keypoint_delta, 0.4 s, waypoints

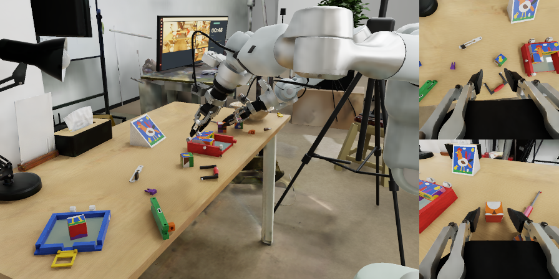R 62 447 1466, -87 50 4, 5 0 100, 63. L -39 342 1033, -44 85 27, 46 -4 89, 46. Camera 484, 0 33 94, 100 0 0

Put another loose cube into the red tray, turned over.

R497501501503501536499501464 L500500500502500504498500496
